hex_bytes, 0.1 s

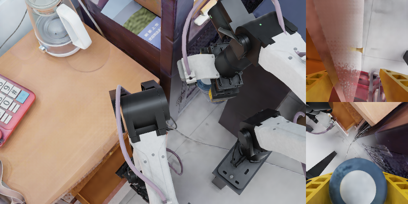R 132 732 363, -26 96 10, -20 -16 97, 63. L -52 1048 180, -26 97 5, 75 23 -62, 71. Camera 833, 0 92 38, 100 0 0

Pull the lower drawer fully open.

800800800800800800C447F483F7F97E78308073CF
